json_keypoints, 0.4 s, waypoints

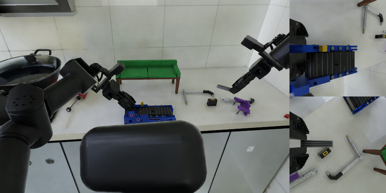R 588 -434 144, 32 39 -87, 77 -64 0, 16. L 623 18 48, -2 -70 -71, -100 4 -1, 16. Camera -67 20 562, 83 -7 -55, -8 -100 0
{"right": {"points": [549.8, -479.8, 248.3, 574.3, -422.2, 144.4, 601.9, -444.9, 144.4]}, "left": {"points": [625.5, 102.0, 133.8, 604.7, 18.5, 48.3, 640.8, 17.0, 48.5]}}

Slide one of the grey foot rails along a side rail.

{"right": {"points": [592.5, -331.0, 221.7, 597.8, -270.3, 117.8, 617.3, -275.1, 117.9]}, "left": {"points": [625.6, 102.1, 133.8, 612.8, 18.2, 48.3, 632.8, 17.4, 48.5]}}
